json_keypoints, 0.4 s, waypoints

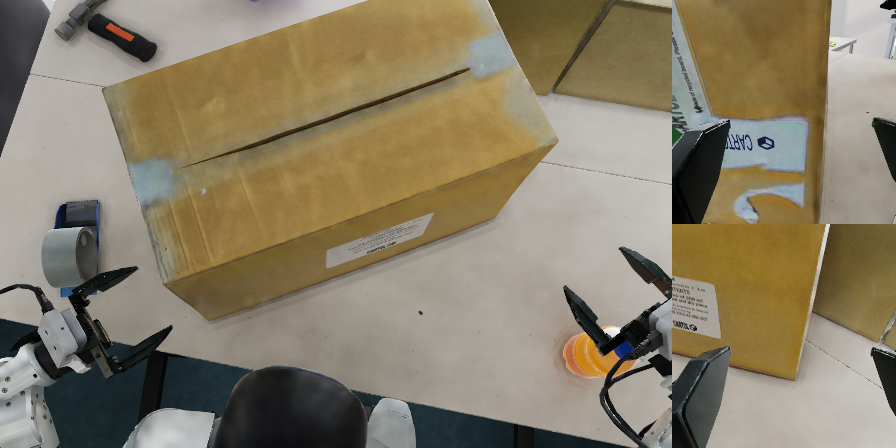R 294 -289 209, 68 72 -15, 73 -68 7, 81. L 143 234 196, 72 -69 -4, -69 -72 -6, 81. Camera 78 -15 919, 28 6 -96, 22 -98 0
{"right": {"points": [211.9, -375.0, 226.7, 256.8, -254.7, 205.7, 330.4, -323.2, 212.6]}, "left": {"points": [56.9, 317.5, 200.8, 108.4, 198.3, 192.6, 178.2, 270.4, 199.0]}}

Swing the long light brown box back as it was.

{"right": {"points": [265.2, -340.9, 220.9, 297.0, -216.0, 201.6, 378.0, -277.6, 204.2]}, "left": {"points": [42.1, 274.8, 178.6, 112.8, 165.7, 169.8, 169.9, 250.0, 172.4]}}
